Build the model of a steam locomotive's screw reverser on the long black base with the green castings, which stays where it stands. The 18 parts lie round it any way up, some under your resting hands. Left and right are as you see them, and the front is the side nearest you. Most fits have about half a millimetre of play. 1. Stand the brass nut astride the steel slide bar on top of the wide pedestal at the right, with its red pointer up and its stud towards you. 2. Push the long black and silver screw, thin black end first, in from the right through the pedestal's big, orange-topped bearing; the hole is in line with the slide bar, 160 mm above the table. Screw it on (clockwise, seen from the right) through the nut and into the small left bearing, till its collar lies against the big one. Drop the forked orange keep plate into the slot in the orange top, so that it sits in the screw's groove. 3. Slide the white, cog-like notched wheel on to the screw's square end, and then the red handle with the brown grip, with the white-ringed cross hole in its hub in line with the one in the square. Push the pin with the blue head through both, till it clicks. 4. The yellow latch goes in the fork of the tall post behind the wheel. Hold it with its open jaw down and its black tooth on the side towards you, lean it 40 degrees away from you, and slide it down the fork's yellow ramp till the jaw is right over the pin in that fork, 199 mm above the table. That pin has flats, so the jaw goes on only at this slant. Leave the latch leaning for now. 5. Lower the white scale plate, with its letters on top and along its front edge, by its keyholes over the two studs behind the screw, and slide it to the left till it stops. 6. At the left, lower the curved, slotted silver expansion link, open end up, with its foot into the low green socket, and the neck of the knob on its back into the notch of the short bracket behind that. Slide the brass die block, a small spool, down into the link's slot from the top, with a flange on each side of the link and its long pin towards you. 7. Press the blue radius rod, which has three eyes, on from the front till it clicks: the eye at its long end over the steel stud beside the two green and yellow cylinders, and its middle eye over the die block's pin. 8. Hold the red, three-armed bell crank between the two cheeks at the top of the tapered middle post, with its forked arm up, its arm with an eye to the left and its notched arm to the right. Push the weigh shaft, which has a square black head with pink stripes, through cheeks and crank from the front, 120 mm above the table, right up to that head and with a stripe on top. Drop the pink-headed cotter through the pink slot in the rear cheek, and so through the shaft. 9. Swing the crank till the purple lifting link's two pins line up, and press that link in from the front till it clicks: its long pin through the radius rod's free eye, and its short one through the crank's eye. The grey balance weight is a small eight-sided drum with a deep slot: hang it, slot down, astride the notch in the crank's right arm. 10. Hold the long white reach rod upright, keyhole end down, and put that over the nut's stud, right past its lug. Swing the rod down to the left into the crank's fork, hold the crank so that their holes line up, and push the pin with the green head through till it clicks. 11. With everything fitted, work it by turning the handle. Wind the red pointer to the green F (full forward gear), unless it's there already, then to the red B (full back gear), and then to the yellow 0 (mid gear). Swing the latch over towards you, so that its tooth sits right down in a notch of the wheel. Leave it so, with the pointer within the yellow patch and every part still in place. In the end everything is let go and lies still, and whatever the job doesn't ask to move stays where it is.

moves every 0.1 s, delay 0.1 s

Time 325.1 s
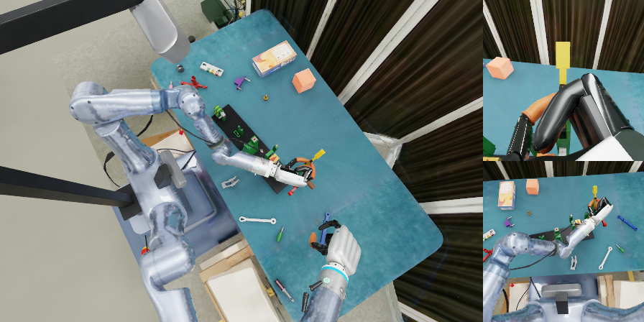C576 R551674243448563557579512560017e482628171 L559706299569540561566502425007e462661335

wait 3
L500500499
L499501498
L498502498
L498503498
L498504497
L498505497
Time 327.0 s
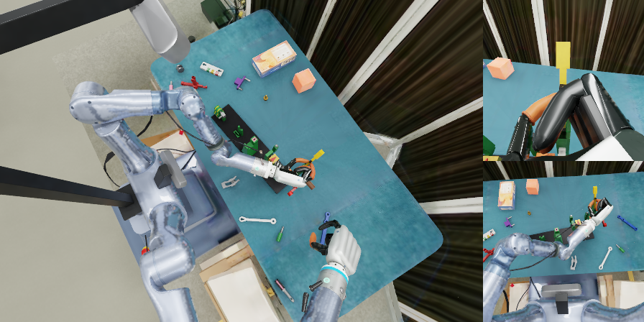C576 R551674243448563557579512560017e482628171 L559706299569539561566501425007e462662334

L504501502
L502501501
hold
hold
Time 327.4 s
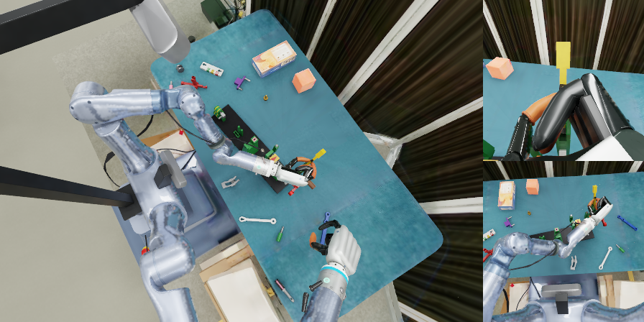C576 R551674243448563557579512560017e482628171 L560706300568540561566502425007e462661335

hold
L499502499
L499503498
L498504498
L498505498
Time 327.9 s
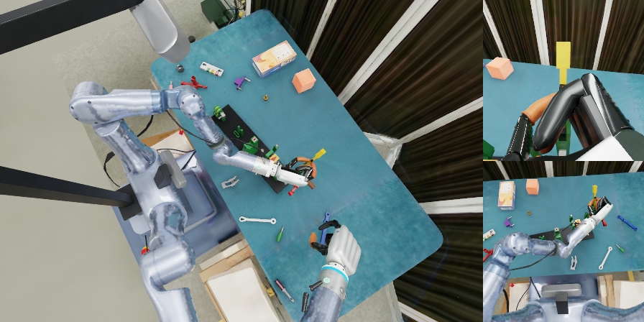C576 R551674243448563557579512560017e482628171 L560706300569539561566501425007e462661334

L498505497
L497506497
L500500500500500500498
hold
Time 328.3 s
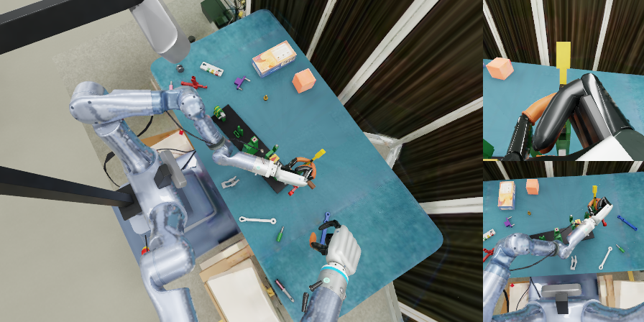C576 R551674243448563557579512560017e482628171 L560706300569539561566501425007e462662334

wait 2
L501500500
L502499501
L502498499
L502498498
L502498498
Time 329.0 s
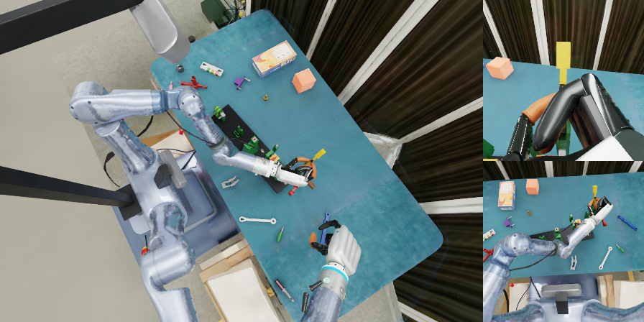C576 R551674243448563557579512560017e482628171 L560707300568539561566501425007e462662334

L501497498
L501497497
L501498497
L500498497
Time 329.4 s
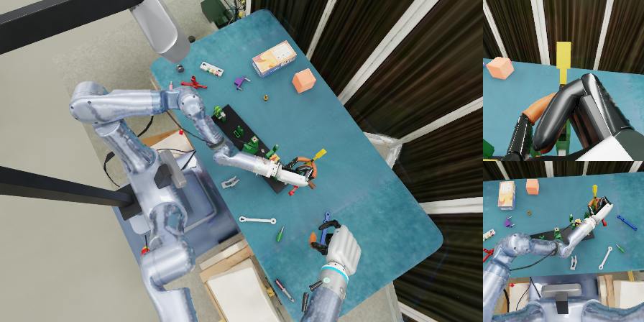C576 R551674243448563557579512560017e482628171 L560707300568540562567502426007e462662334

L500497497
L500497497
L500498498
L501498498
L500499497
L498501496
L498501496
L498502496
L500500500500500500498
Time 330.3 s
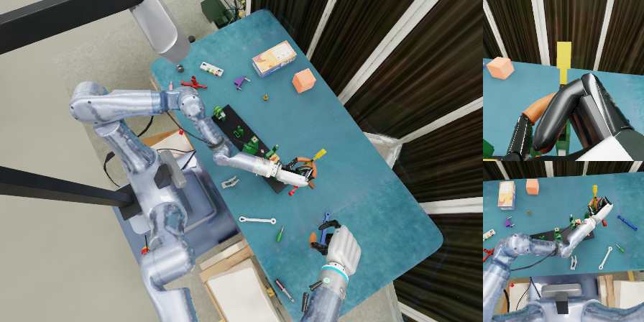C576 R551674243448563557579512560017e482628171 L560706300568539562567501426007e462662334

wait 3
L501498499
L502497498500502501498
L501497499
L499497500
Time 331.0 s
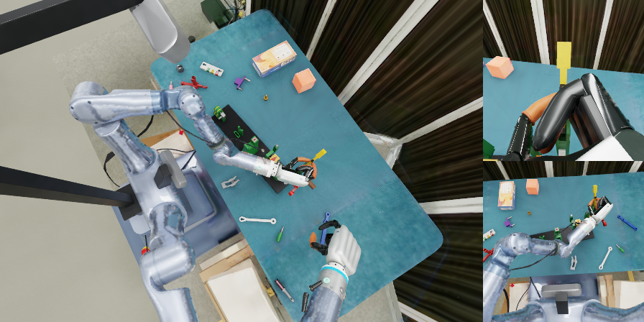C576 R551674243448563557579512560017e482628171 L560707300568541561566502425007e462661334

L499497501
L498497502
L499497503
L500498503
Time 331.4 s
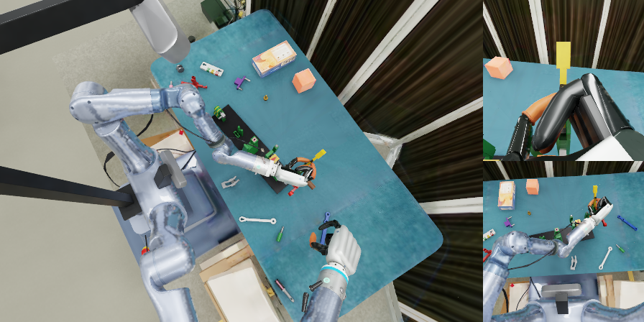C576 R551674243448563557579512560017e482628171 L560706299569541560565502424007e462660335

L501498503
L501498503
L501498503
L501498503
L500498503
L500498503
L499501502
L498504501
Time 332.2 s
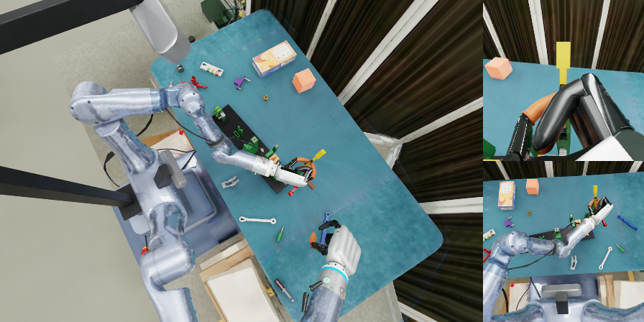C576 R551674243448563557579512560017e482628171 L560706299569540560565502424007e462660336

L498505500
L497506500
L500500500500500500498
L500500500
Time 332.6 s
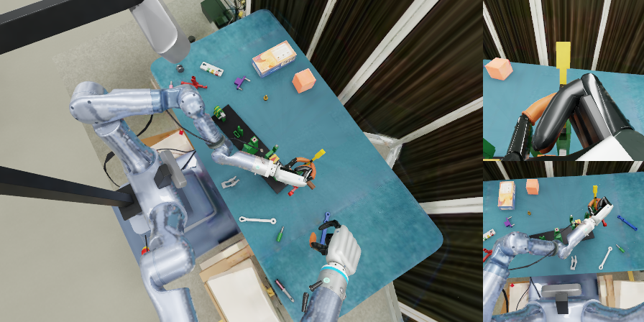C576 R551674243448563557579512560017e482628171 L559706299569539560565501424007e462661335

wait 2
L501501502500499501498
L502500504499499502498
L501499502
L500497499
